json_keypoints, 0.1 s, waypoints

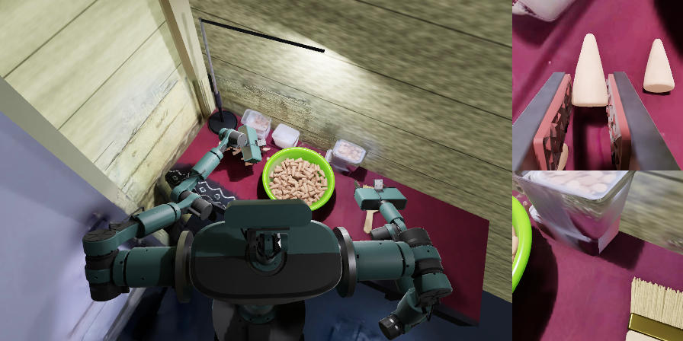R 332 -418 187, 82 1 -58, -1 -100 -2, 86. L 580 -32 43, 24 -56 -80, -97 -16 -18, 15. Camera -137 31 1237, 45 -2 -89, -3 -100 1
{"right": {"points": [234.1, -418.8, 255.9, 332.4, -365.1, 187.8, 331.5, -471.0, 185.3]}, "left": {"points": [551.4, 34.5, 139.1, 563.1, -35.0, 40.4, 596.8, -29.4, 46.6]}}

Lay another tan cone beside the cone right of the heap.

{"left": {"points": [551.5, 31.6, 116.5, 571.3, -37.7, 20.0, 590.7, -34.4, 23.7]}}
